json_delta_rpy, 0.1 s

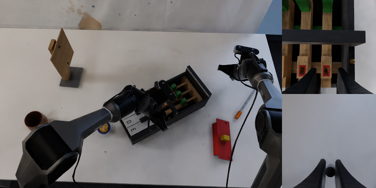R 513 -363 73, 46 -14 -88, -27 -96 2, 12. L 318 -48 103, 20 -36 -91, -86 -51 2, 27. Camera -7 6 875, 46 2 -89, 3 -100 0

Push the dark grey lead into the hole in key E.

{"right": {"grip": 0.01}, "left": {"position": {"x": 0.4, "y": 0.6, "z": -0.2}}}
